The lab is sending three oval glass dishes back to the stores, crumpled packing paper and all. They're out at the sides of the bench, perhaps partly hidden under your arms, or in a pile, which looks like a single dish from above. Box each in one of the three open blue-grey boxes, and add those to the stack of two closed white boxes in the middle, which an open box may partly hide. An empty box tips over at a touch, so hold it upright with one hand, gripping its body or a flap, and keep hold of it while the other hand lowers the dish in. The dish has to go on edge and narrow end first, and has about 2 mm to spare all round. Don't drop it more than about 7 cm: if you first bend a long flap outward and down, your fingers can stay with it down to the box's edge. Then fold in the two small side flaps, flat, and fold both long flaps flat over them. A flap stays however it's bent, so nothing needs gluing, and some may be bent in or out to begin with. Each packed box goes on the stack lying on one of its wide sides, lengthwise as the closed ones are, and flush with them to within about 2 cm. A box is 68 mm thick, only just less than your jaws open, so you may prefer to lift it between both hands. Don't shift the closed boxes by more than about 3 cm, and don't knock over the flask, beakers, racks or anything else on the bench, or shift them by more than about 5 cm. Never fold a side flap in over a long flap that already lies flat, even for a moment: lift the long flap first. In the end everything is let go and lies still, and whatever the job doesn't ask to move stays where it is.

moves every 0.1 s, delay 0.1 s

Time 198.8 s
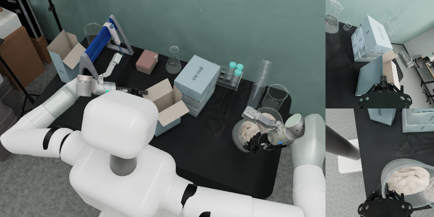C557 R582765387447581524554511583009e598699295 L487760440591537516540429442001e370745376

R472459533505507515491
R471460532504507515491
R469460532504507516491
R468460531504507516491
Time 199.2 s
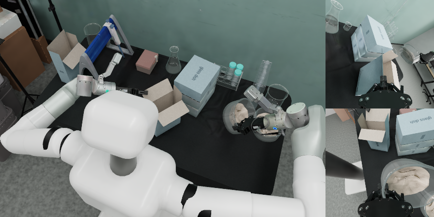C557 R569749400433566535560521577009e598697300 L487760440591537516540429442001e370745376

R467462529502507515491
R464462528501507515491
R461463526500507515491
R460464524499507515491
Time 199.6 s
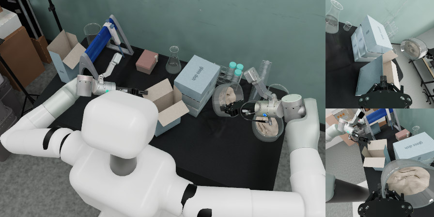C557 R557736410426551543563533570009e598697304 L487760440591537516540429442001e370745376

R458466523498507515491
R456466522498507515491
R454467521497508515491
R453467520496508515491
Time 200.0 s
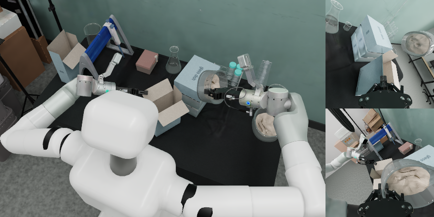C557 R540724420422536551563551559009e598696308 L487760440591537516540429442001e370745376

R458472515496506513491
R464476512497505512491e500505512
R473480510498505510491e500506509
R473483508497506512491
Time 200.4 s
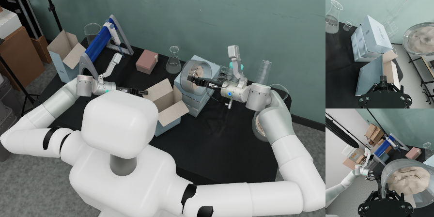C557 R525715427423525558557567547009e598697312 L487760440591537516540429442001e370745376

R471484508495507514491
R474488503495507515491
R479491500496508515491
R485496498495509515491
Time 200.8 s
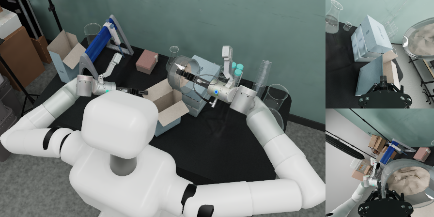C557 R516711429426514566546582534009e598702313 L487760440591537516540429442001e370745376

R488499496495509515491e501538493
R489501495495509515491e497566493
R490503495494510519491e491575493
R494505496495506514491e491552495
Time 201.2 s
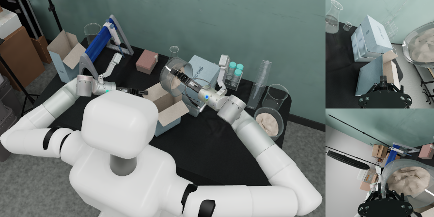C557 R513711428433507574536590524009e598714312 L487760440591537516540429442001e370745376

R491504495496505513491
R492500497496506512491
R490499495497505511491e489531499
R491498496498505511491
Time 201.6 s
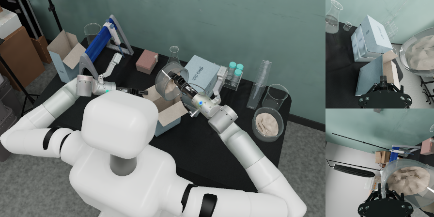C557 R510714427439501579521597515009e594730310 L487760440591537516540429442001e370745376

R492499497497505510491
R491498496497504510491
R492496496499503507491
R495496497500501503491e492516501
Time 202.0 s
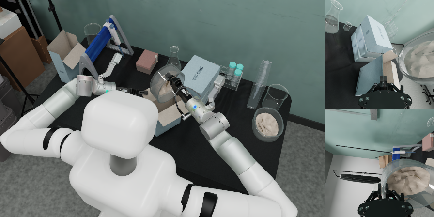C557 R508715426444499583512599509009e591736310 L487760440591537516540429442001e370745376

R498494499e494511501
R499494500
R500494500
R500494500
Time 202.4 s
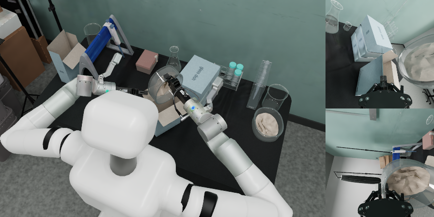C557 R507715426444499583511599509009e590739310 L487760440591537516540429442001e370745376

R500495500
R500496500
R500497500
hold
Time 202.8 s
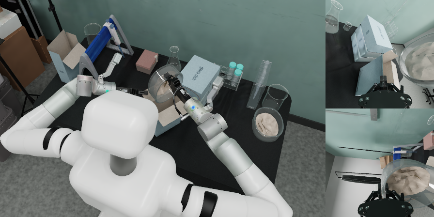C557 R507714426444498583511599510009e590739310 L487760440591537516540429442001e370745376

hold
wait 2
R498513500502501499491
R496527502504503498491
R496537502502503498491e487520490
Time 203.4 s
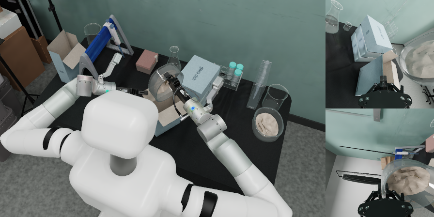C557 R507717427446495584514598515009e588741309 L487760440591537516540429442001e370745376

R496537501501502499491e487521490
R498529500
R500525499498500500491
R500521500496500498491
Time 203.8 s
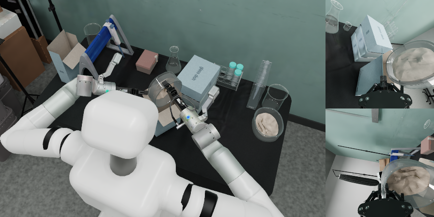C557 R506728427447495585515598516009e585746307 L487760440591537516540429442001e370745376

R500520501494501497491
R498520504493501496491e495507503
R496520507494500495491e493509507
R496521506496500498491
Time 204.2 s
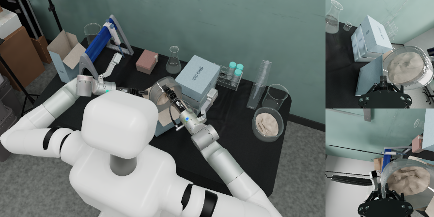C557 R505735428447504585521597509009e584748307 L487760440591537516540429442001e370745376

R498526504497500498491
R499533501
R500534500
R500525499
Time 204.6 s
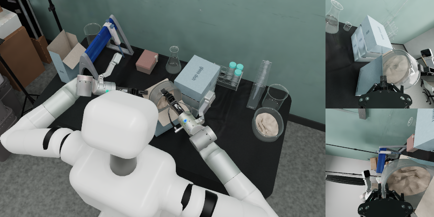C557 R505747429448506585523597507009e582750307 L487760440591537517540429442001e370745376

R499521499
R499519499
R499521499
R499517499
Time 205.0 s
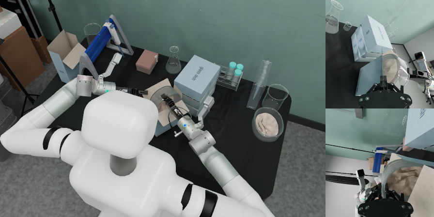C557 R505752429448506585523597507009e581751305 L487760440591537517540429442001e370745376

R499513499
R499512499
R499511499
R499511499
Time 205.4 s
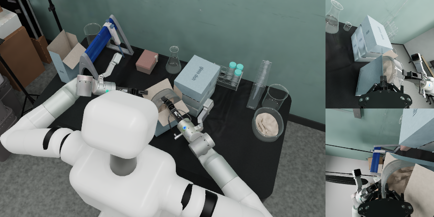C557 R505756429448506585523597507009e581752305 L487760440591537517540429442001e370745376

R499510499
R499510499
R499507499
R499506499
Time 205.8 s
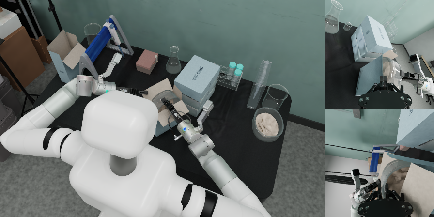C557 R505758429448506585522597507009e580752305 L487760440591537517540429442001e370745376

R499504498
R499504498
R499503499
hold
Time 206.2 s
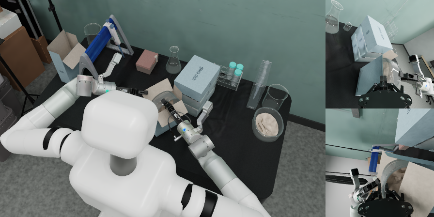C557 R505759429447507585522597506009e580752305 L487760440591537517540429442001e370745376

hold
hold
hold
R500500500499500500514
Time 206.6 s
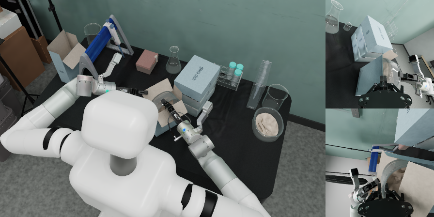C557 R505759429447507585522597506010e580752305 L487760440591537517540429442001e370745376

R500500500499500500507
hold
hold
hold
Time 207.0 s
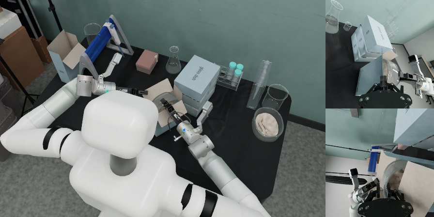C557 R504760429447508585522597505017e581752304 L487760440591537516540429442001e370745376

hold
R507499490
R513499480
R515500476500500499483
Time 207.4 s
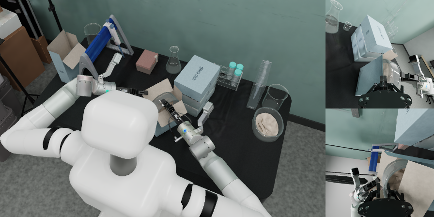C557 R507758425447507585522597506017e582750301 L487760440591537516539429442001e370745376

R514500477500499497483
R508496483500496491492
R503492489500493485500
R500486494502492483500
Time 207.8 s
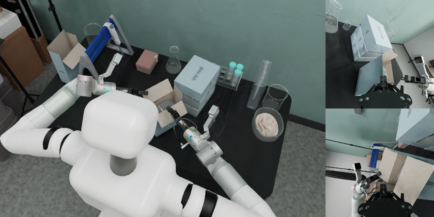C557 R509755418443511581532594510000e587742296 L487760440591537516539429442001e370745376

R500486496503492482500
R500491497503491482500
R501494498503491482500
R502500499503492482500
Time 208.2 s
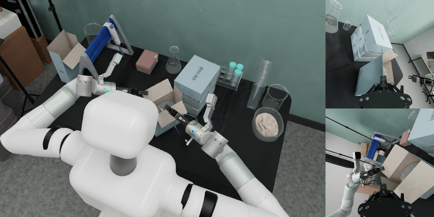C557 R507750416436523573552583520000e590737299 L487760440591537516539429442001e370745376

R502502499503492482500
R502504499502492482500
R502504499502492483500
R501503499503492483500
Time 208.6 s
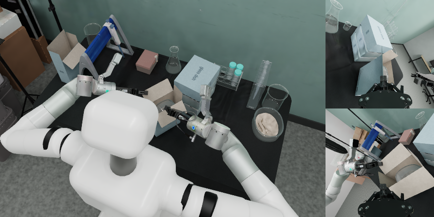C557 R507750415434536566568567532000e592734304 L487760440591538516540429442001e370745376

R501504500503492483500
R500503500503492483500
R500503499502492483500
R500503499502491483500
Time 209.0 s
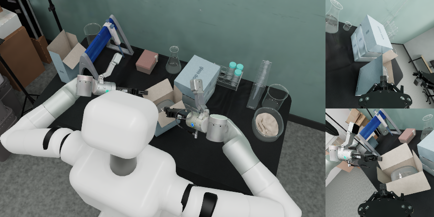C557 R507751413437550559577547543000e593732310 L487760440591538516540429442001e370745376

R500503500503491483500
R500503500503492483500
R499503499503492483500
R499502499503491483500
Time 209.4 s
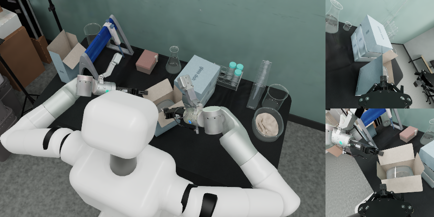C557 R506752412443562554579525555000e593730318 L487760440591538516540429442001e370745376

R499502499503491483500
R499502500503491483500
R499502499503491483500e502473523
R499501500502495490500e503476514
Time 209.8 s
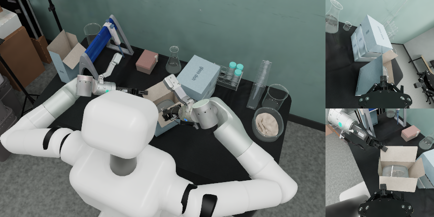C557 R505753411452573549574504567000e593726326 L487760440591538516540429442001e370745376

R503500503501499496500
R502502502
R502503501
R502503501
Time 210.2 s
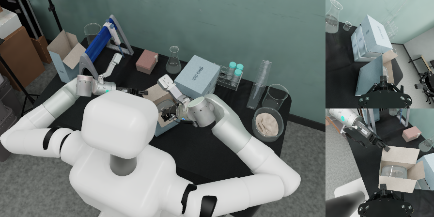C557 R505752411454574549573501568000e593721328 L487760440591538516540429442001e370745376

R502503502
R502502501
hold
hold
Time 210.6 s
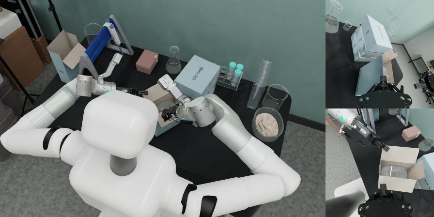C557 R505753412455574550574500567000e592723330 L487760440591538516540429442001e370745376

hold
R489509498
R477518495
R467523489
R468517502e490496526
R469511515e487490534
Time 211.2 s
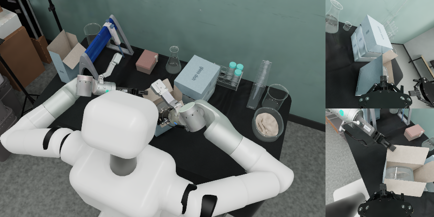C557 R494761412454574549574502567000e590724336 L487760440591538516540429442001e370745376

R484503515
R490499516
R494499524
R505499524e498483511
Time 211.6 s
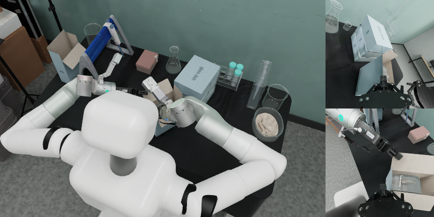C557 R491761419454574549574501568000e587722342 L487760440591538516540429442001e370745376

R516500519e506479500
R525505517
R524511516
R514515508
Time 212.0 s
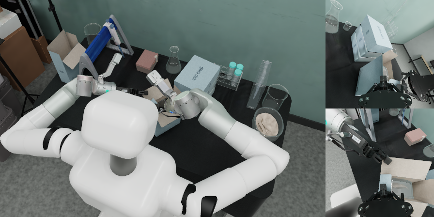C557 R497763425454574549573500568000e588718343 L487760440591538516540429442001e370745376

R508514504
R514498493500501500500e509490487
R525482486e515482476
R534481497502503500500
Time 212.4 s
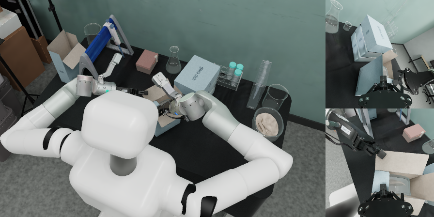C557 R502763423454574549574501568000e590716338 L487760440591538516540429442001e370745376

R537490509503505501500
R533497511502505502500
R532499512502505502500
R534500515503505502500
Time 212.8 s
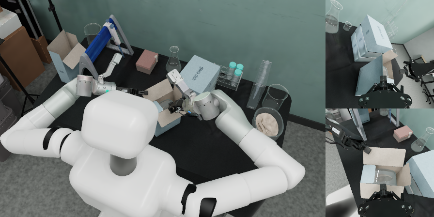C557 R517760428455571555578500563000e595713329 L487760440591538516540429442001e370745376

R535501515502505502500
R535501516502505502500
R534501518502505502500
R526501514502505501500
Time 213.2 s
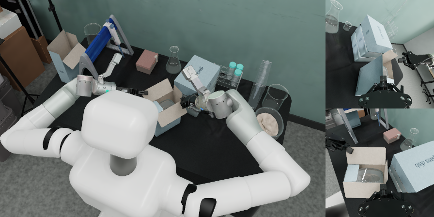C557 R528760434457568560581500559000e595713327 L487760440591538516540429442001e370745376

R506502519501503501500
R489501526
R478500521
R474498511
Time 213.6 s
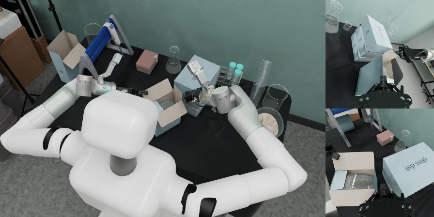C557 R526761442458567562583500556000e594714332 L487760440591538516540429442001e370745376

R475499498
R476501489
R478508486
R479513487
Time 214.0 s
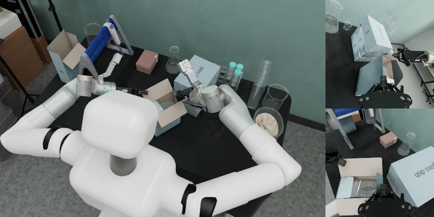C557 R519762440458567562583500556000e592716335 L487760440591538516540429442001e370745376

R486514491
R491514493
R501496484e504504487
R507479472e510497475
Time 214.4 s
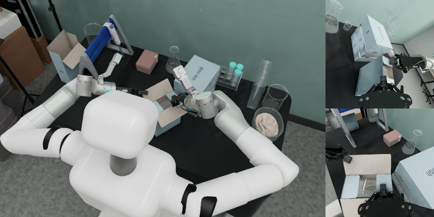C557 R515765435458567561582501557000e593718333 L487760440591538516540429442001e370745376

R508481482
R505493496
hold
hold
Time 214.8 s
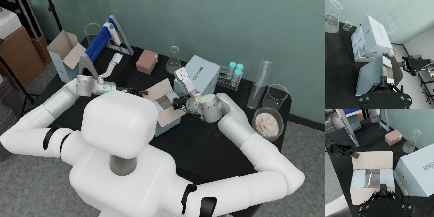C557 R517760431457564563582500557000e595718323 L487760440591538516540429442001e370745376

R505501486506500504500
R509503472512500508500
R511510473507501506500
R511513472507501507500
R510508469513500510500
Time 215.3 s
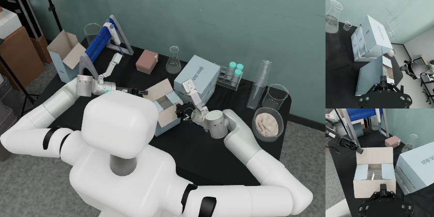C557 R520760423451550572582499557000e597718311 L487760440591538516540429442001e370745376

R510513473507501506500
R508522480506501506500
R504523485512500509500
R505540487509501509500
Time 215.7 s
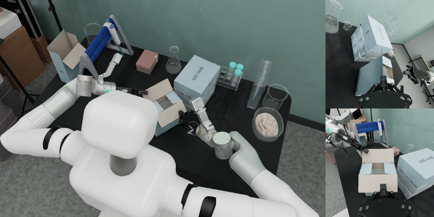C557 R523767414446529579582498557000e597720300 L487760440591538516540429442001e370745376

R502544493508500508500
R499534497506500506500
R494531504504500505500
R489528512505500505500
